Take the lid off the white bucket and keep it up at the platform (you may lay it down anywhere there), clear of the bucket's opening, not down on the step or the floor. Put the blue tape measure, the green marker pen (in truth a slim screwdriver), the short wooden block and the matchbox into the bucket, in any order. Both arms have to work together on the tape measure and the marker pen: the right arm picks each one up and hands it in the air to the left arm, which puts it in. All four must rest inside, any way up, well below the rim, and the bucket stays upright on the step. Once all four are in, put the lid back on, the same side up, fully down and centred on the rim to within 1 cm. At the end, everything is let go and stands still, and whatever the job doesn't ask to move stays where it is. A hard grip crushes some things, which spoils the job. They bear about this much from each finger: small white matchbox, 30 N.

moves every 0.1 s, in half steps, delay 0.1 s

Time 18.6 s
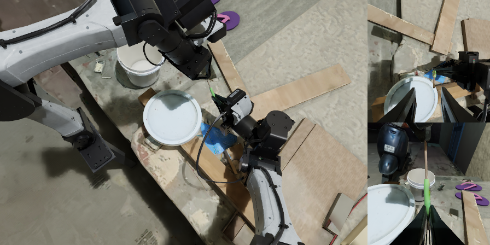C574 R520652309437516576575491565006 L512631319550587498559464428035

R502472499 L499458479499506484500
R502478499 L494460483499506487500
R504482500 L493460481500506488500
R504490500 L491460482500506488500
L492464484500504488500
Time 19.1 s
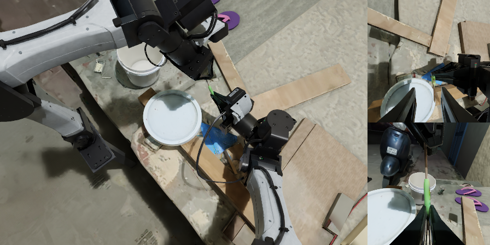C574 R519648309435513575574488566006 L513630318553585497558462428035

R501504502 L494474487500504493500
R500506500 L498490492
R500506500
R503504501 L500506500
R503504501 L501504502
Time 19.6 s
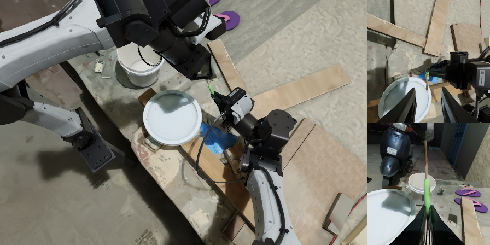C574 R519647309435513575574488566006 L512626316557582496555459427035

R500504500 L501504502
R500504500 L501504502
R500504500 L502502503
R503504501 L502502503
R500504500 L502502503
R500504500
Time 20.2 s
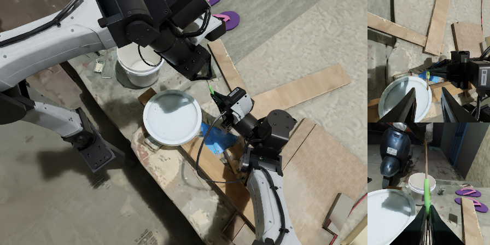C574 R519647309435513575574488566006 L512626316556583496555459427035

R500504500
R503504501
R502504499 L511522498
R500504500 L520540495502498499500
R500504500 L524554493
R500504500 L522558494
L522548501502494499500
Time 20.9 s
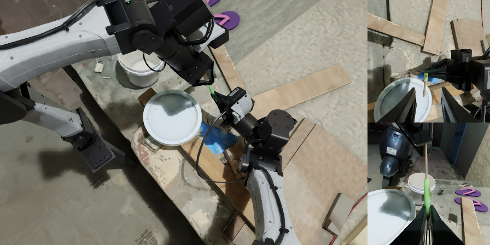C574 R519648309436513575574488566006 L514631314556583495553459426035

L518538503502492496500
L515534502501492497500
L511530503502494499500
L511526503502494499500
L511528503
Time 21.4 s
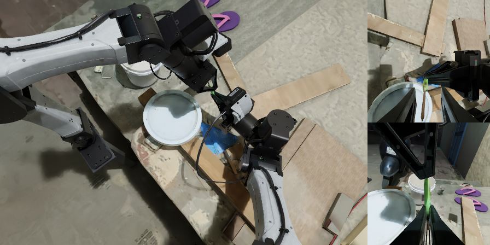C574 R519648309436513575574488566006 L517636313557582496553459426035

L507532500498494501500
L507534500499494503500
L504528502499494503500
L501522502
L499518503
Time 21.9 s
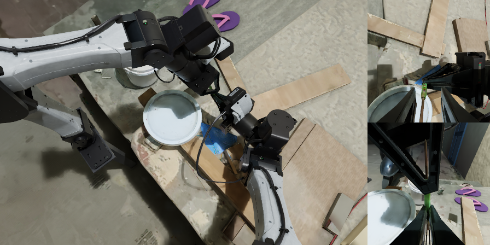C574 R519648309436513575574488566006 L519638313557582496553459426035

L498518504
L497518502
L497518502
L497514502
L501506502
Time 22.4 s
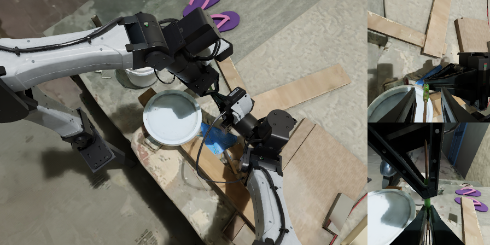C574 R519648309436513575574488566006 L518640313556583496555460427035

hold
hold
hold
hold
hold
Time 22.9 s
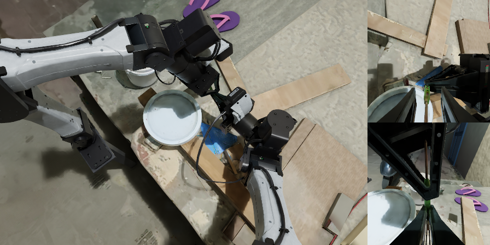C574 R519648309436513575574488566006 L519640313556583497555460427035

L497502499500500500464
L497502499500500500464
L499500498500500500484
L499498498500500500494
L499498498499502498494
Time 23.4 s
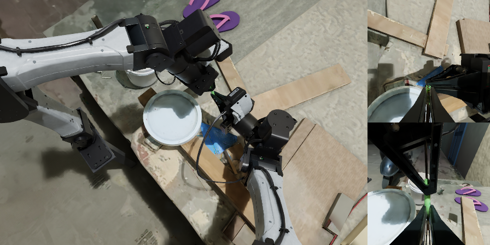C574 R519648309436514575574489566006 L518641314556583498556460427006

L499498498499502498494
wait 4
R500500500500500500535
R500500500500500500535
R500500500500500500525 L499496498
L502492499
L502492499
L502492499
L503492501
R520492479 L503492501
R538484455 L503492501
R552478435 L503492501
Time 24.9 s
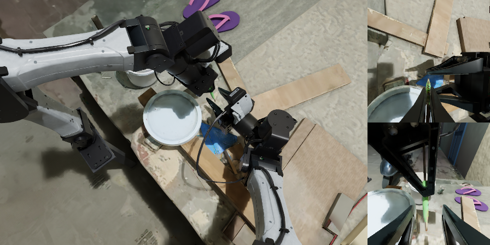C574 R519648309436514575574489566039 L518642313556583497556460427006

R542470446 L501492502
R537460442503502498500 L485486521504496502494
R530464435499504498500 L466478540508492505494
R535472420493506500500 L450474556509490506494
R531474439496504500500 L457482545509490506494
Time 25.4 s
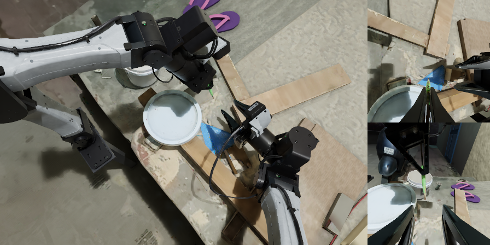C574 R528646300439515578577491563039 L517641315556583498556460427006

R529478444493510500500 L455502549509490511494
R520490445487514501500 L452522555511488514494
R521494435482520502500 L442534571513486518494
R525490452487518501500 L450532556511488514494
R526492458486520499500 L448540553510488517494
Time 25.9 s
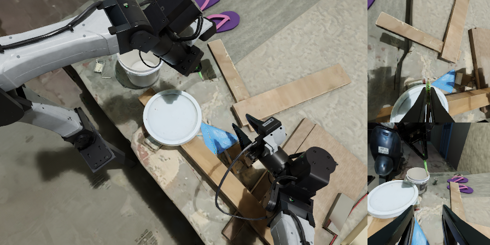C574 R535641288447519582583494555039 L509638327554584508563466430006

R524500459482524502500 L445544555512488519494
R525506449479528504500 L437548569514484519494
R520502460483522503500 L451540554512486516494
R524498462485524502500 L454536554513488513494
R524502459480526503500 L453534562515488512494
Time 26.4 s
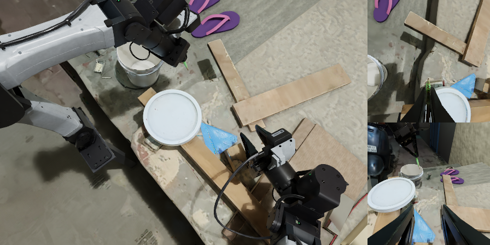C574 R538638281458525587590497544039 L500644337546587516570475433006

R528506450477530505500 L441540576516484514494
R523504460483524503500 L454534559513486513494
R523506460482524504500 L455534556513488513494
R522512456480526505500 L453536562514488515494
R527510448477530505500 L442546573515484517494
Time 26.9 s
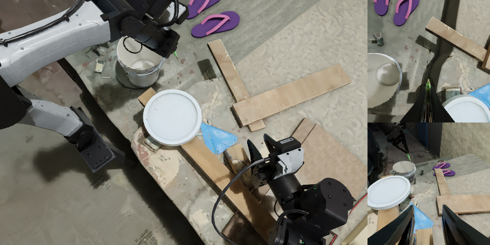C574 R542636275470531590595501531039 L492647348541587526576483437006

R520506457482524504500 L453542557511486514494
R523506458482524504500 L455546556510488517494
R524512455480526505500 L453548562510486517494
R528512446478530506500 L441556576512482519494
R519510455482524504500 L451550558508486516494
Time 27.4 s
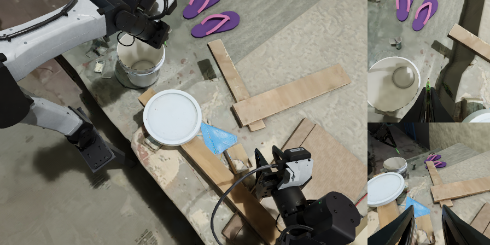C574 R546635269483539590599504516039 L484651359534587536581492443006

R519510455482524504500 L452554555508488516494
R522514451480526505500 L453556557510488517494
R525510445477530505500 L443566568512484519494
R519506455483524503500 L454558552508486516494
R519506455482524504500 L460566546507488515494
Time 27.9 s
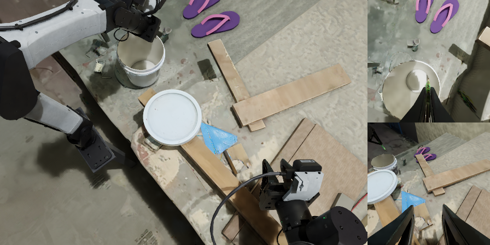C574 R549634262496547588600506501039 L475658370525586544586501449006

R523506453482526504500 L464576541507490512494
R528500446479530504500 L456596543507490512494
R523492458487524501500 L463580532504490510494
R524486459487524501500 L474578526504492507494
R525488457485526502500 L482580520506496506494
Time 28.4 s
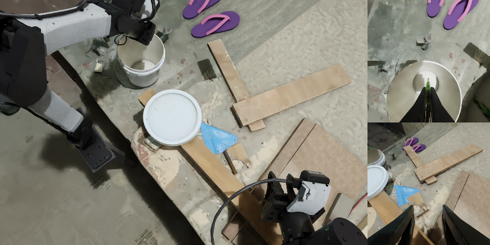C574 R552635255507556583599508486039 L469670376519586547588506453006

R528486450482530502500 L482600516503496505494
R522484459488524500500 L479588508500494507494
R523484458488524500500 L480584510500494504494
R525488452485526502500 L484582512504496502494
R527486448482530502500 L480600510504496502494
